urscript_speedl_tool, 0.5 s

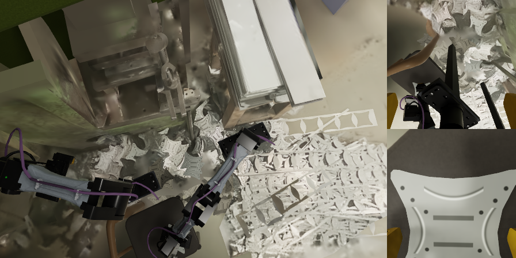R -88 1363 -276, -7 94 -32, -97 2 25, 92. L -437 879 20, 1 100 -1, 25 0 97, 93. Camera 1759, 0 98 21, 100 0 0

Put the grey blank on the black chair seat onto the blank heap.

speedl(in_tool([-0.003, -0.001, 0.016, 0.00, 0.00, 0.00]), a=5) # right
rq_move(0) # right
speedl(in_tool([0.000, 0.000, 0.000, 0.00, 0.00, 0.00]), a=5) # left
rq_move(0) # left
